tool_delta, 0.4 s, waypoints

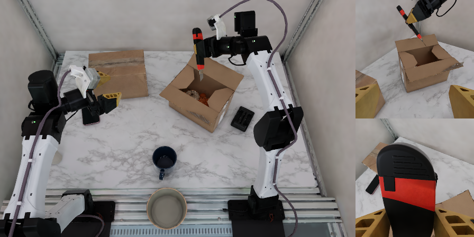R 95 659 666, -77 48 43, 62 37 70, 39. L -177 611 447, 82 18 55, 56 0 -83, 67. Camera 973, 2 87 49, 100 -3 0

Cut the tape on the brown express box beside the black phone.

R447530518501495505461 L500500500500500500499
